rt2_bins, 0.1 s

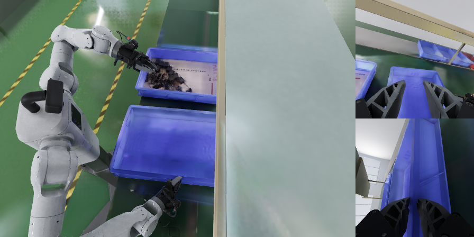R 420 -298 112, 77 51 -38, -17 -41 -90, 15. L 423 123 442, 75 -56 -35, -47 -83 31, 27. Camera 355 -491 1038, 14 49 -86, 96 -28 0

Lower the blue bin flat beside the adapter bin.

0 129 131 126 128 128 128 255 128 128 128 128 128 128 164
